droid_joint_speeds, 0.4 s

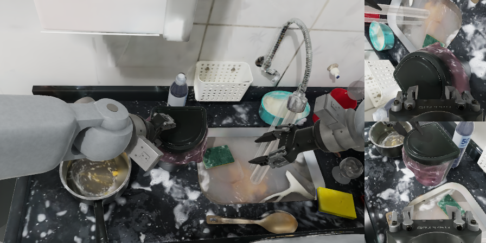R joints -109 -37 52 131 89 -21 -4, 354 -114 207, 25 49 -84, 89 -46 0, 61. L joints 129 28 -66 -129 0 15 20, 419 97 187, 43 -49 -76, -49 58 -65, 50. Camera 22 191 853, 54 -17 -83, -9 -99 14

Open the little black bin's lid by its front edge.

[0.03, -0.04, -0.04, 0.00, 0.03, 0.05, 0.01, 0.41, -0.02, -0.21, 0.07, -0.07, 0.17, -0.06, -0.14, 0.51]
